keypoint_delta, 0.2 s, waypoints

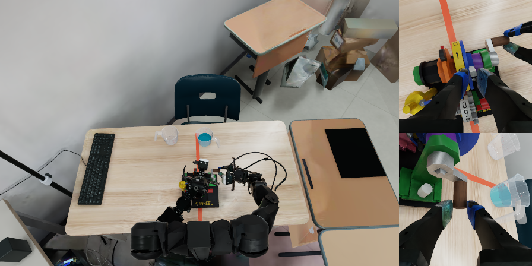R 82 1163 445, -79 46 40, 1 -64 77, 17. L 1 1095 398, 13 80 58, 98 0 -22, 10. Camera 1242, -1 87 50, 100 2 0

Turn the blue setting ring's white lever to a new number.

R500500500500491511500509489 L500502497494499502505499499
